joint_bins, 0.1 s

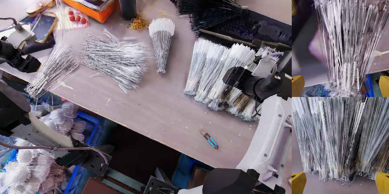R joints -8 114 106 -61 -12 -4, 462 -221 175, 38 16 -91, -1 -98 -17, 78. L joints 59 118 105 -76 15 69, 241 515 128, 22 -10 -97, -18 -98 6, 85. Camera 150 -2 784, 21 8 -97, 42 -91 1

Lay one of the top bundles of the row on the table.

128 128 128 128 128 128 212 129 128 130 128 130 129 255
